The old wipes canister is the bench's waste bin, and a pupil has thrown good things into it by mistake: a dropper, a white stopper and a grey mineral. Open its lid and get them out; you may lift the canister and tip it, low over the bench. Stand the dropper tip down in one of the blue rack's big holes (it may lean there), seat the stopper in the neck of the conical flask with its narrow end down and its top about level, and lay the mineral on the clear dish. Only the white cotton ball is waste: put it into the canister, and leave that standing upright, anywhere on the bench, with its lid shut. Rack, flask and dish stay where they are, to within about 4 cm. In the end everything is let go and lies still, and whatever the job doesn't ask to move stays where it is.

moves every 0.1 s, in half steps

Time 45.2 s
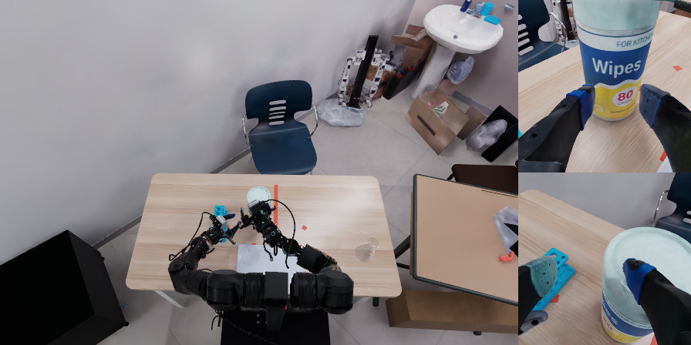C556 R480778398449530581584497554056e552766331 L470795391572514568568501427036e428752319

R500488498
R500492500
R500494502
R500494502
R498494502
R498494502
hold
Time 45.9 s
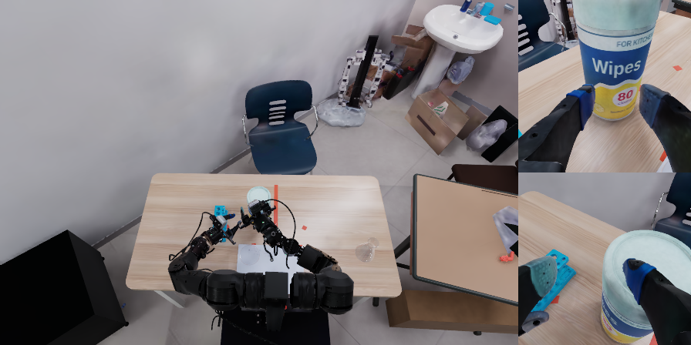C556 R480777398449530581584496554056e553766330 L470795391572514568568501427036e428752318

hold
hold
R529498493497502505500 L518510488493496506512
R559500489492504510500 L537518473486490511512
R577506486489506513500 L555520461484492512507
R545506490492502508500 L539510475491498504500
